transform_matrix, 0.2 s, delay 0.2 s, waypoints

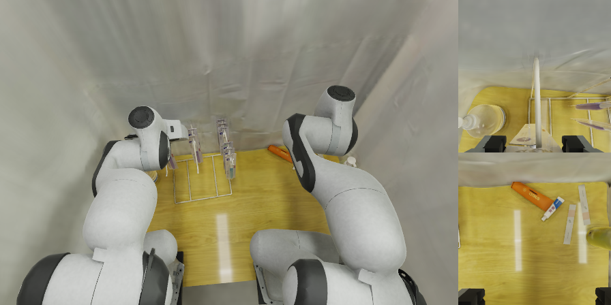R 329 -348 347, -2 -1 -100, 3 -100 0, 78. L 412 185 306, 30 4 -95, 11 -99 -1, 41. Camera -91 -42 1126, 48 -2 -88, -5 -100 -1
right matrix: 0.999 0.026 -0.021 0.329 0.026 -1.000 -0.005 -0.348 -0.021 0.004 -1.000 0.347; gripper: 0.078
left matrix: 0.948 0.114 0.298 0.412 0.107 -0.993 0.041 0.185 0.301 -0.007 -0.954 0.306; gripper: 0.041

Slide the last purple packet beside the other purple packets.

right matrix: 1.000 0.023 -0.021 0.329 0.023 -1.000 -0.008 -0.347 -0.021 0.007 -1.000 0.347
left matrix: 0.964 0.105 0.246 0.381 0.101 -0.994 0.026 0.176 0.248 0.000 -0.969 0.308; gripper: 0.036
